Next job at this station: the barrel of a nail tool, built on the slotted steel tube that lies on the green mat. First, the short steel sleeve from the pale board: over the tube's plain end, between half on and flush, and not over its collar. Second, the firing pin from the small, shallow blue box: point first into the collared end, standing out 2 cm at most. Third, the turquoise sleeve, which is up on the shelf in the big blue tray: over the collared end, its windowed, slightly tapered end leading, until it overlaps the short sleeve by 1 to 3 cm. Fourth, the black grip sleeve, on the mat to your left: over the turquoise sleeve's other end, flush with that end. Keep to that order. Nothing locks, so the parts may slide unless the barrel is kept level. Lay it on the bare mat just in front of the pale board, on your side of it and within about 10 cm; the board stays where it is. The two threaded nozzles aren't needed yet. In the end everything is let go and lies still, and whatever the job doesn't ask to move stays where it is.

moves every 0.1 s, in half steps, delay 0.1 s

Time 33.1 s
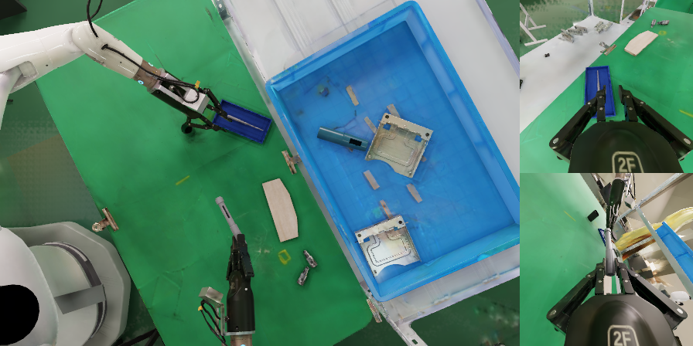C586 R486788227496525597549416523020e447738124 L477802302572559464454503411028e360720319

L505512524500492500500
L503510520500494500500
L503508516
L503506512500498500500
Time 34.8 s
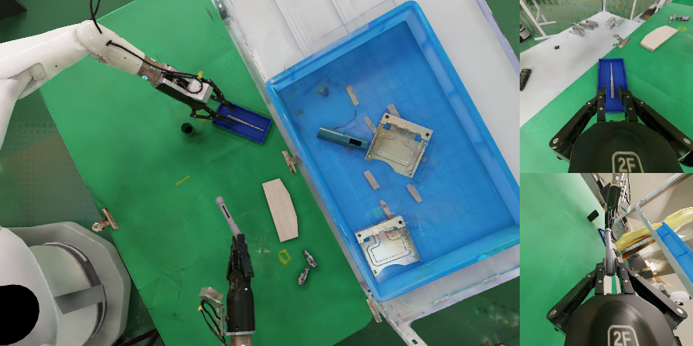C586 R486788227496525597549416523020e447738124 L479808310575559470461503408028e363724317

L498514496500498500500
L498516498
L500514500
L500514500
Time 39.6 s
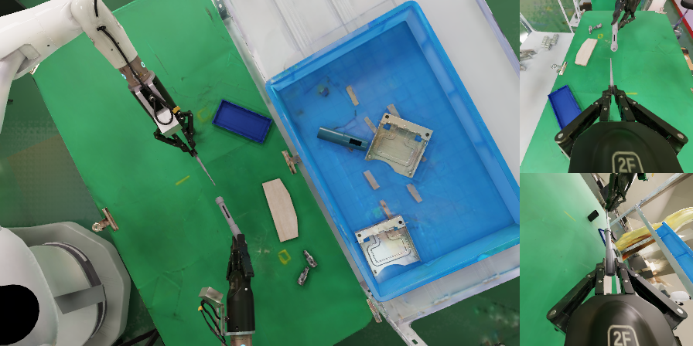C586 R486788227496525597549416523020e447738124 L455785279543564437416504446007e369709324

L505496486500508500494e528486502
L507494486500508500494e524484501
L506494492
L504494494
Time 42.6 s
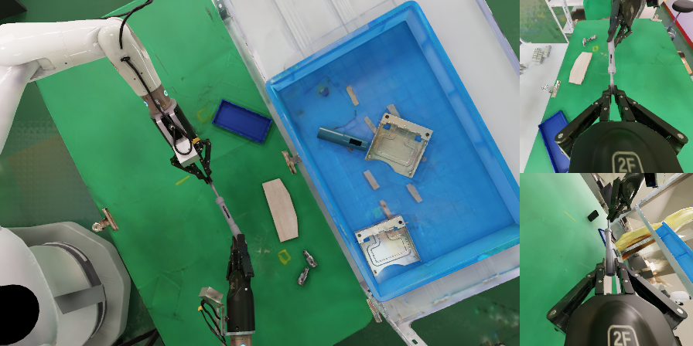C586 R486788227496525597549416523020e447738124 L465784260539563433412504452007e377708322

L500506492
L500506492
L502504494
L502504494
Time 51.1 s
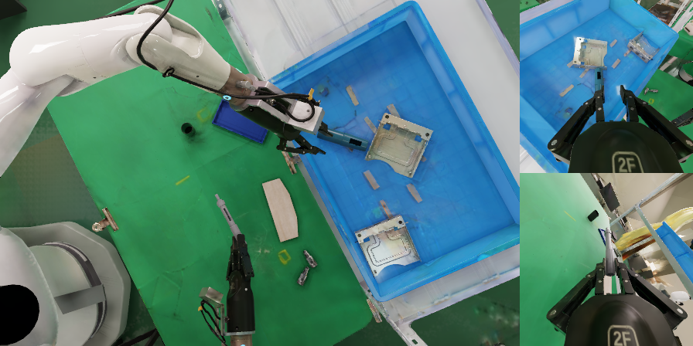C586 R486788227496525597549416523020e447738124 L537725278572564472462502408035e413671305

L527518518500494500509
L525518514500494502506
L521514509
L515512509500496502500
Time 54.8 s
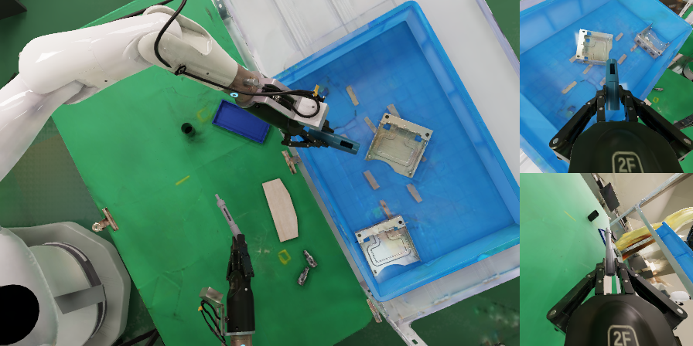C586 R486788227496525597549416523020e447738124 L537728281570566474463503407029e415671303

L449468481500510500490
L445478485500510500490
L435486482500512502490
L433492488500510502490
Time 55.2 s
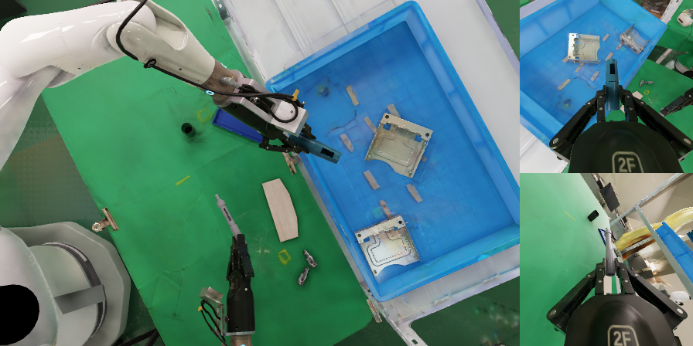C586 R486788227496525597549416523020e447738124 L525723277567567469455503411029e408669309

L435494488500510500490
L431498488500512500490
L429500488500512502490
L456500491500506502490
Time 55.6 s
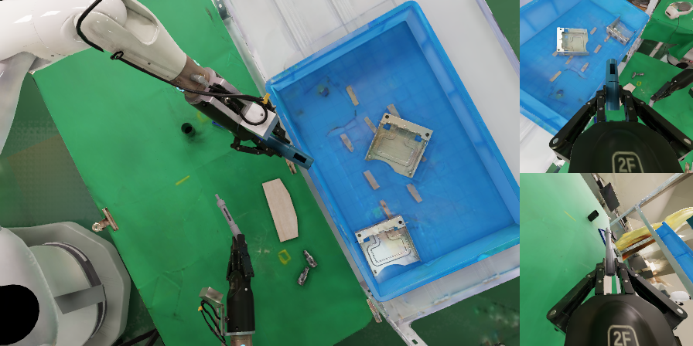C586 R486788227496525597549416523020e447738124 L511723275564568464448504415029e399670316

L458508493500506500490
L442516491500510500490
L436522492500512502490
L442532491500512502490
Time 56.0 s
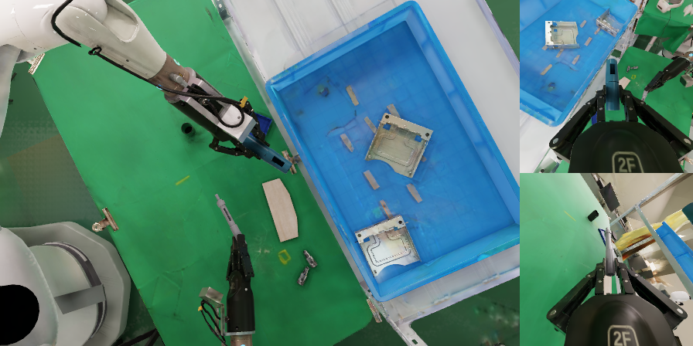C586 R486788227496525597549416523020e447738124 L500726274561569461442504418029e391672320

L446542493498512502490
L450548495500510502490
L456548495500510502490
L458552495500512502490
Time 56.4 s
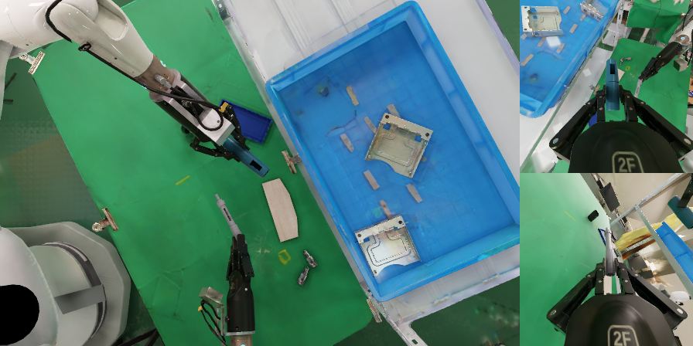C586 R486788227496525597549416523020e447738124 L489735273556570456436504424029e385677324

L458558495498510502490
L474536494498506502490
L474534496498506502490
L466546496500510500490
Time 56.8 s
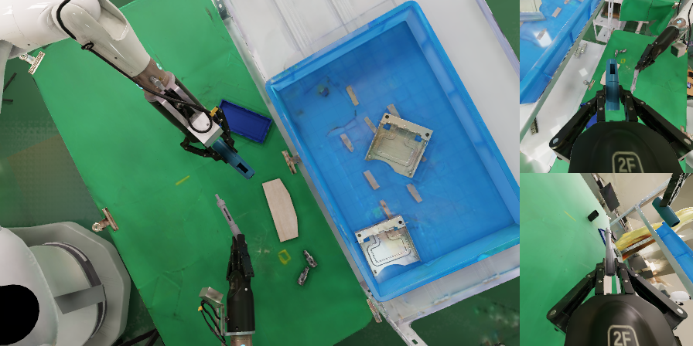C586 R486788227496525597549416523020e447738124 L482745273552571453431503428029e381683325

L456562497500510504490
L474534494
L474534496498506502490
L466548496500510500490
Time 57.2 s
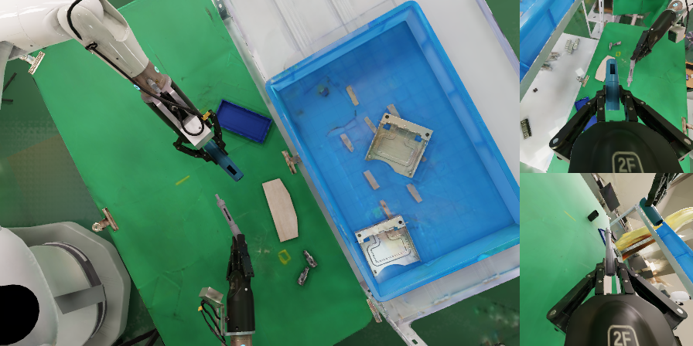C586 R486788227496525597549416523020e447738124 L476754273548572450426503433029e377687326

L458562497500508504490
L474534496
L472536496498506502490
L466548494500510500490
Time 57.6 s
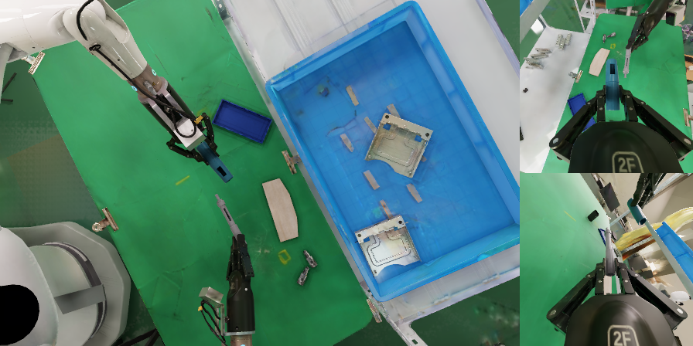C586 R486788227496525597549416523020e447738124 L469764273544573448422503437029e374692326

L458562497500510504490
L476534497500506502490
L480534493498504504490
L481542491500508502490
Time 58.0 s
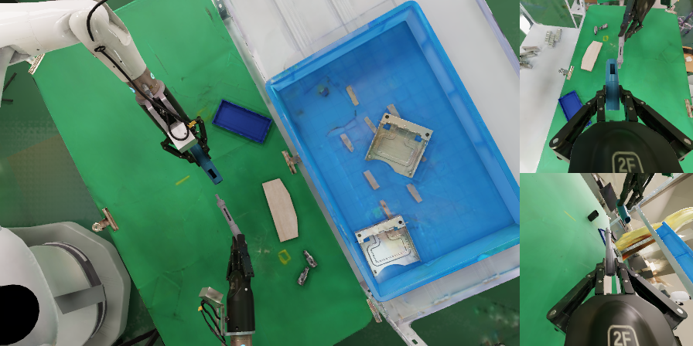C586 R486788227496525597549416523020e447738124 L463773273540574446418502443029e373696326

L479544491500508502490
L486530493498506502490
L492526492498504502490
L495522488500506502490
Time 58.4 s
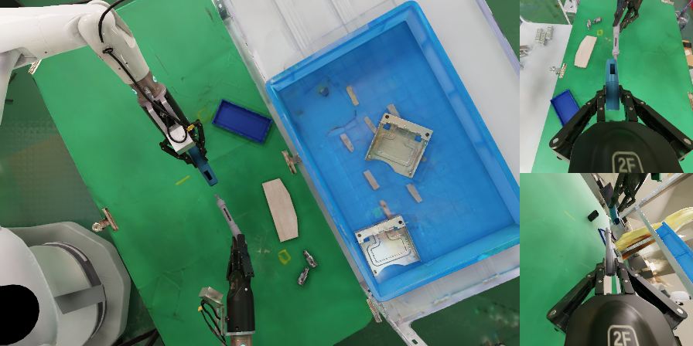C586 R486788227496525597549416523020e447738124 L460781272537574444415502447029e374699326

L497522490
L496518492500504502490
L494516494
L496510494
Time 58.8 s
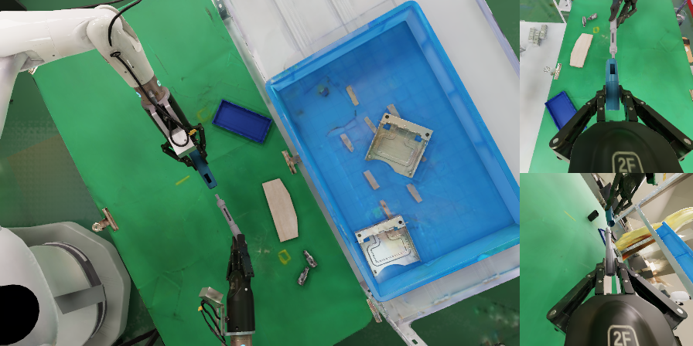C586 R486788227496525597549416523020e447738124 L460785271534574443413502450029e376700325

L498512494500502500490
L502514492500504500490
L500512492
L498506494
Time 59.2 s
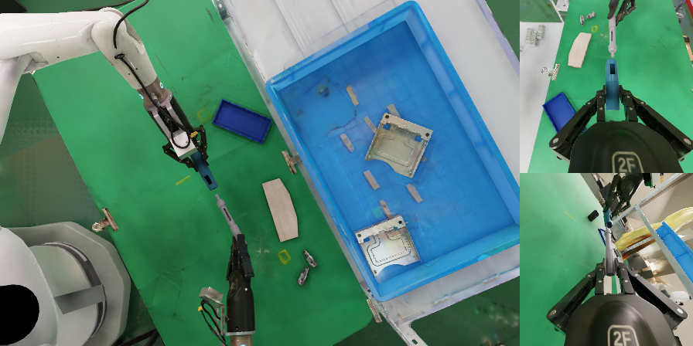C586 R486788227496525597549416523020e447738124 L460787270534574442413502451029e377701324

L496504496
L498502498
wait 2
L498500496
hold
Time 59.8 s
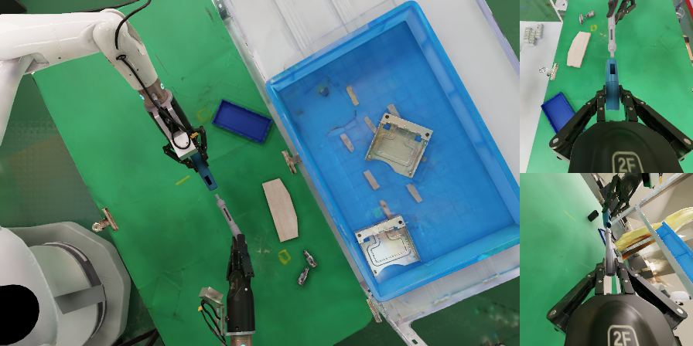C586 R486788227496525597549416523020e447738124 L460788270533575442412501452029e378702324

hold
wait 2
L508500498500502500490
L518500497
L522500495
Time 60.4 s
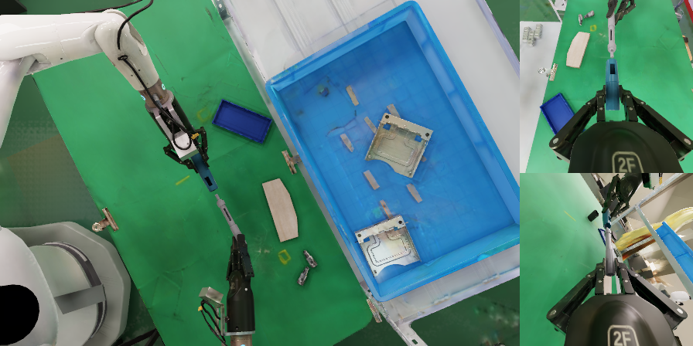C586 R486788227496525597549416523020e447738124 L461788269533574442412501452029e379702324

L518500495
L510502495
L508502494
L506502492
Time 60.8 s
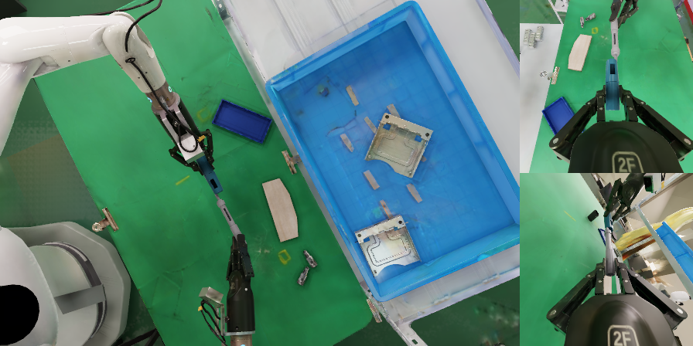C586 R486788227496525597549416523020e447738124 L464788268533574442412501452029e382702323

L507500490
L504500492
L504500494
L500500498
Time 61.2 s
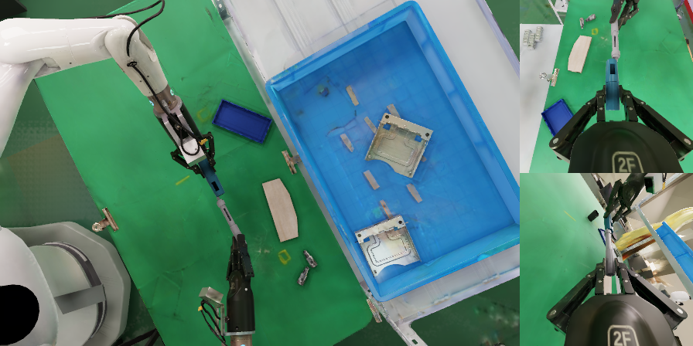C586 R486788227496525597549416523020e447738124 L465788266533574442412501452029e383702323

L496500502
L490500501
L488500501
L490500501
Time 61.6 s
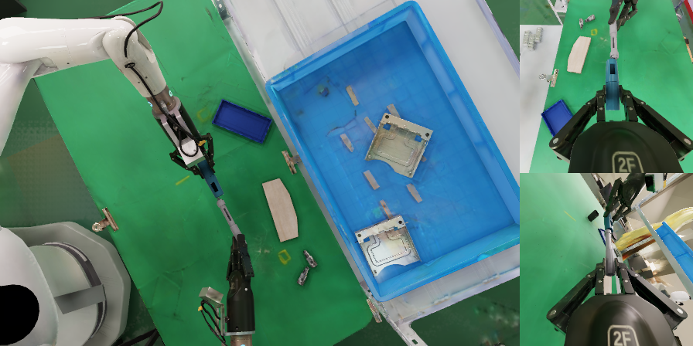C586 R486788227496525597549416523020e447738124 L464787265533574442412501453029e382702323

L492500500
L492500498
L494502500
L498502502
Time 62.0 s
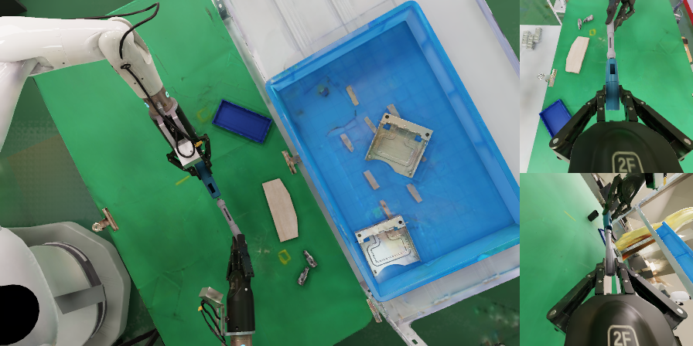C586 R486788227496525597549416523020e447738124 L462787265533574442412501453029e380702323

hold
L498502502
L498502504
L498502504
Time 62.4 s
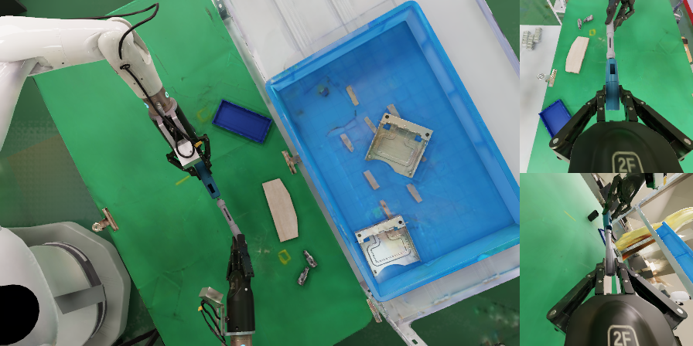C586 R486788227496525597549416523020e447738124 L462787265533574442412501453029e380702323

hold
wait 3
L502500496500502502490
L504500492
L513498483502500500490
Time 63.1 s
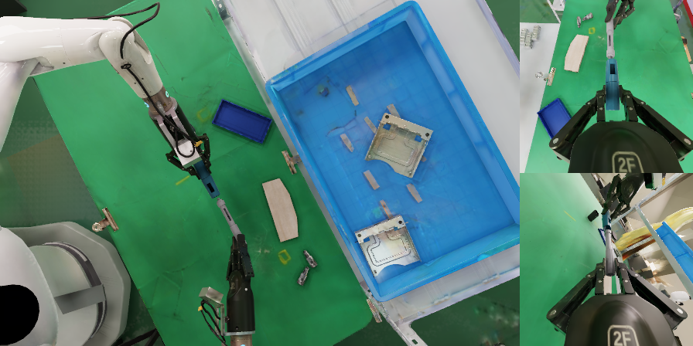C586 R486788227496525597549416523020e447738124 L462788265532575442412500453029e381702323

L515500477
L522496461502502500490
L527496454
L520496467
